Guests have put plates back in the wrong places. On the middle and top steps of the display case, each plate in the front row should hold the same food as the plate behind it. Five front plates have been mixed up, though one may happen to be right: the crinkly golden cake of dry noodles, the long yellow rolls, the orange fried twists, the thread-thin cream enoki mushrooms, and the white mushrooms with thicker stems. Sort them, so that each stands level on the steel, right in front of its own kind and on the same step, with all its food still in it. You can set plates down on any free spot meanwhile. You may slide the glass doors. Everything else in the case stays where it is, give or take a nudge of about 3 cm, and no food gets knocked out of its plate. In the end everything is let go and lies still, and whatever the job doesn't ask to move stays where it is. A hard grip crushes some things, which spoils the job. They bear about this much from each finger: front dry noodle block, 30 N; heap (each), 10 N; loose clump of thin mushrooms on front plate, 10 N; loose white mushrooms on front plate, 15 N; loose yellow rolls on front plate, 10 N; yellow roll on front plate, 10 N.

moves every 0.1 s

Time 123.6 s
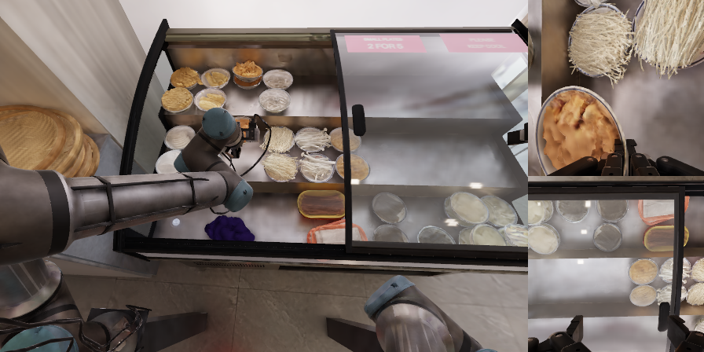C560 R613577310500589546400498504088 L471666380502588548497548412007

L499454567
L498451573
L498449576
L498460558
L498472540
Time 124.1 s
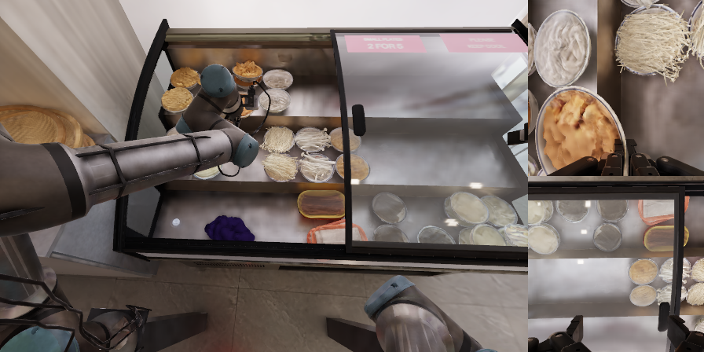C560 R613577310500589546400498504088 L471651402502588548497548412006

L499483522
L500491511
L500495504
L500498501
hold
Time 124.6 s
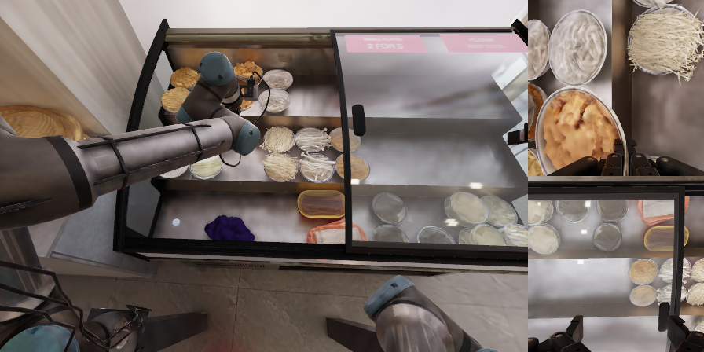C560 R613577310500589546400498504088 L471648406502588548497548412006

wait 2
L500501505
L500503511500500501493
L501505516
L501507520
L501508522500500502493
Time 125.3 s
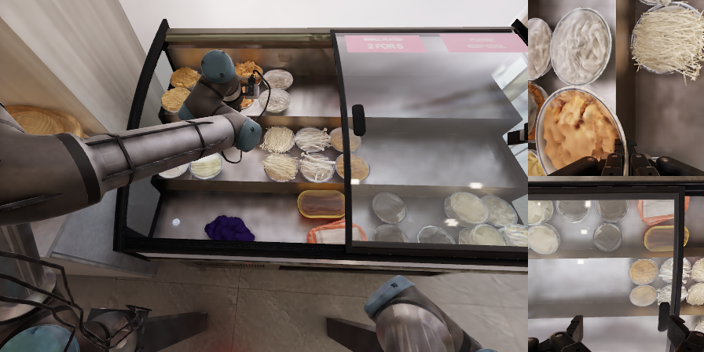C560 R613577310500589546400498504088 L471649409502588548496548412006

L500507518
L500507519
L500507520499499501493
L500508521
L500508522
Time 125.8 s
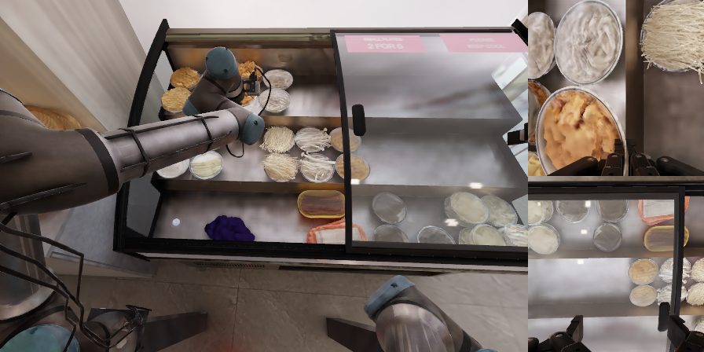C560 R613577310500589546400498504088 L471651415500588548496548412006

L501509523499500501493
L500507518
L500511515
L500515511
L500519508
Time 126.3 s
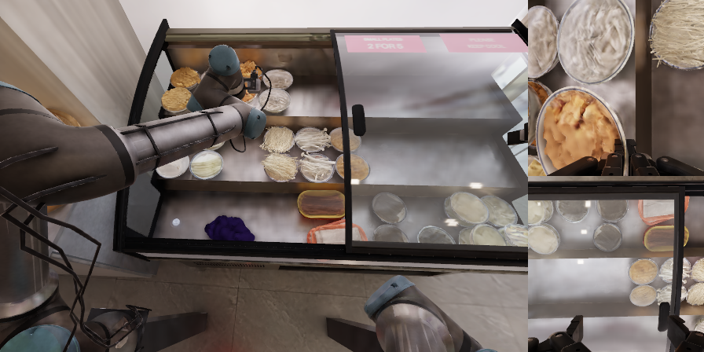C560 R613577310500589546400498504088 L471654420500588547496547412006

L500522507
L501522507
L501523506
L501523506
L501522506
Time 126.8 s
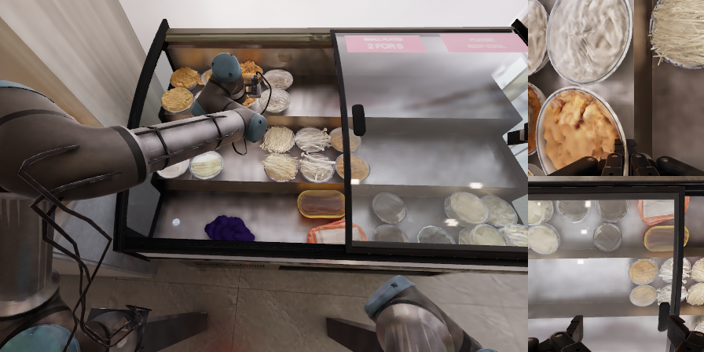C560 R613577310500589546400498504088 L471660422500588547495547412006

L500520506
L500517505
L500513504
L500509502500500500514
L500506501500500500507
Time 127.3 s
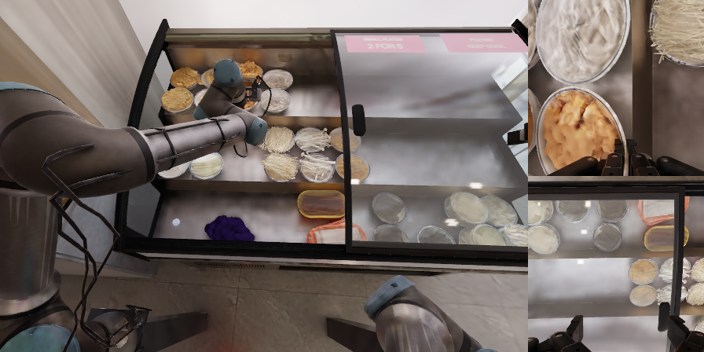C560 R613577310500589546400498504088 L471665423500588547495547412006

L500504500500500500507
L500502500500500500507
L500502499
L500502499
L500495495
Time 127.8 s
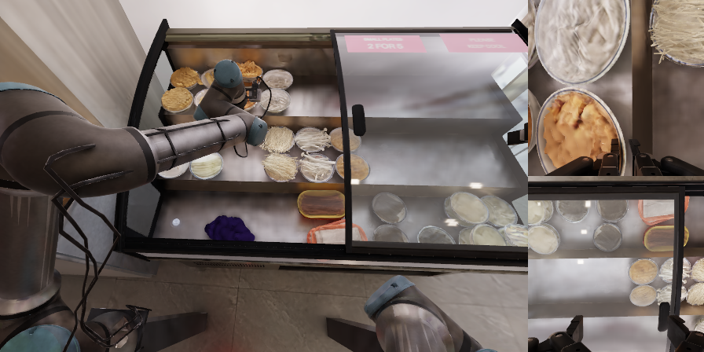C560 R613577310500589546400498504088 L471665424500588547495547412013

L500488491
L500468482
L501448473
L501434466500500500540
L501426462500500500540
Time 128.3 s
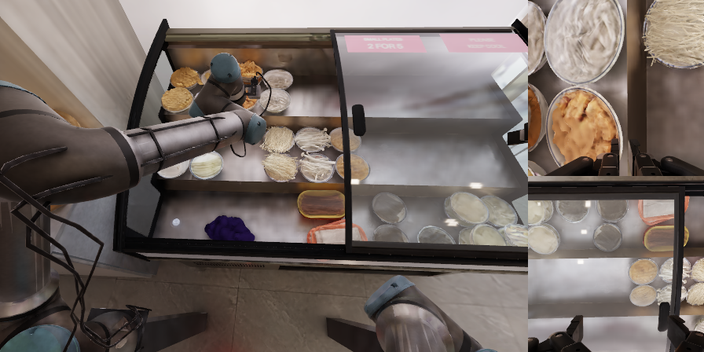C560 R613577310500589546400498504088 L471656418499588547495547412013

L501422460500500500540
L501420458501500500540
L501419458501500500540
L501438467501500500540
L500438467500500500535
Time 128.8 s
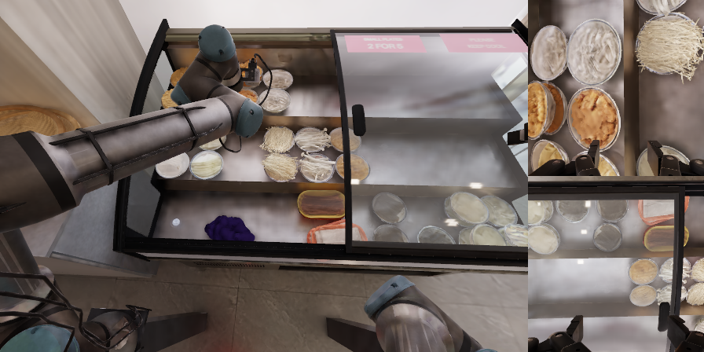C560 R613577310500589546400498504088 L471634406499588547495547412056

L500437466500500500534
L500431463500500500529
L500444471500500500517
L500460479
L500476487
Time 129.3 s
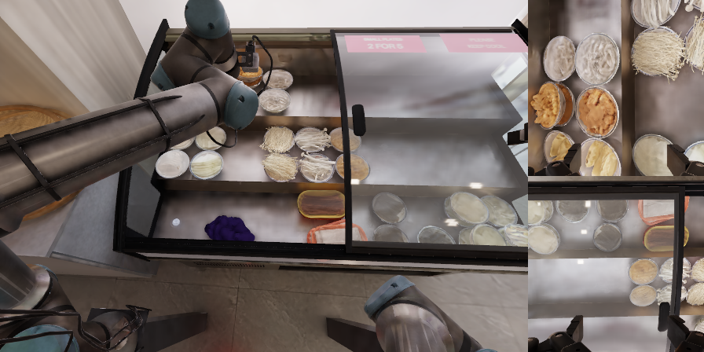C560 R613577310500589546400498504088 L471618398499588547495547412087

L501486493
L501491497
L501494498
L501495499
L500497500
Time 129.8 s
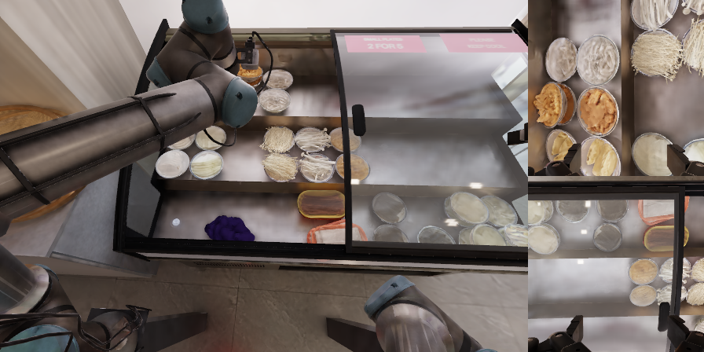C560 R613577310500589546400498504088 L471615396499588547495547412087

hold
hold
hold
hold
hold
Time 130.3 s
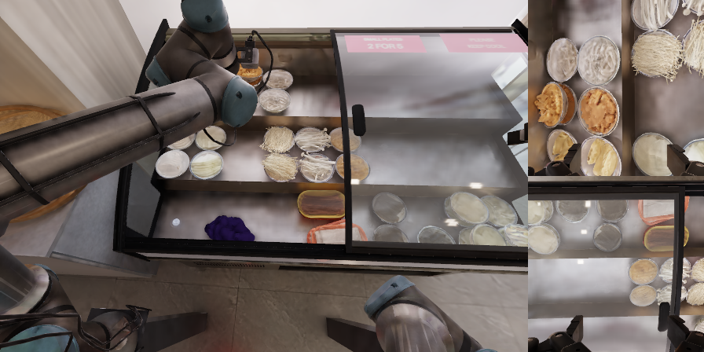C560 R613577310500589546400498504088 L472615396499588547495547412087

hold
hold
hold
hold
hold
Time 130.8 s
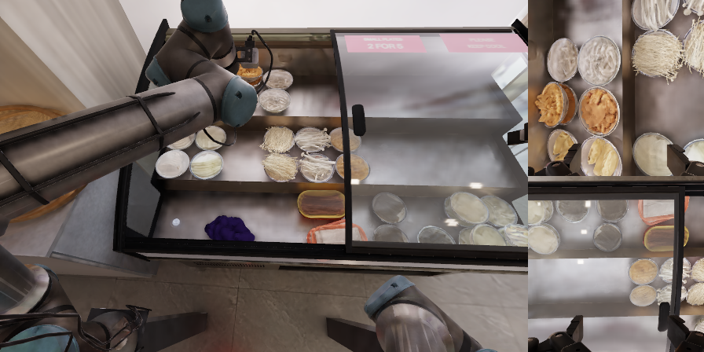C560 R613577310500589546400498504088 L471615396499588547495547412087

hold
hold
hold
hold
hold
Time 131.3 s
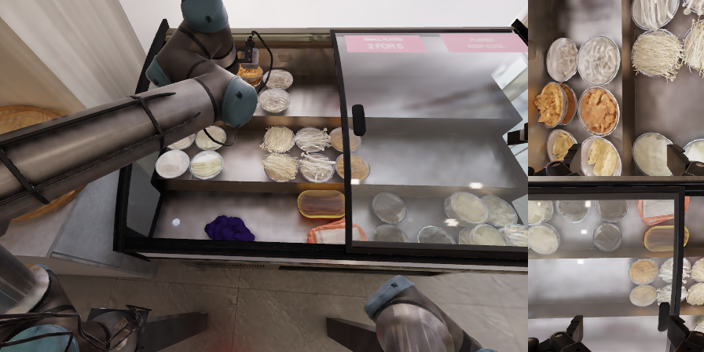C560 R613577310500589546400498504088 L471615397499588547495547412087

done
